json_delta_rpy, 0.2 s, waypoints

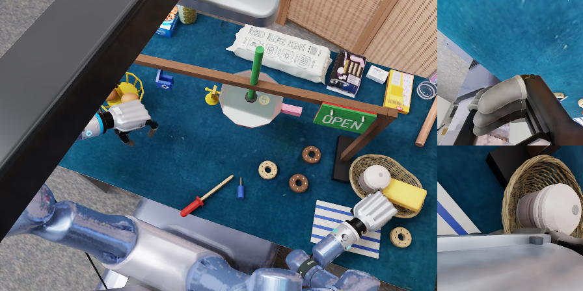R 378 -467 43, 53 5 -85, 77 -44 46, 3, tips -22 93 128, -26 115 127, -29 83 76, -47 87 73, -63 88 64. L 283 214 143, -34 -32 -89, 80 -59 -9, 43, tips 33 78 135, 38 139 133, 36 85 76, 53 87 71, 70 91 66. Camera 21 -129 1083, 32 13 -94, 36 -93 0

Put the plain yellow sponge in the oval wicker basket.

{"right": {"position": {"x": 1.1, "y": -5.7, "z": 0.0}, "rotation": {"roll": -0.1, "pitch": 0.1, "yaw": 0.0}, "grip": 0.00}, "left": {"position": {"x": 0.0, "y": 0.1, "z": -0.2}, "grip": 0.48, "thumb": {"thumb_x": 0.0, "thumb_y": 0.8, "thumb_z": -0.2}, "index": {"index_x": 0.0, "index_y": -0.7, "index_z": -0.1}}}
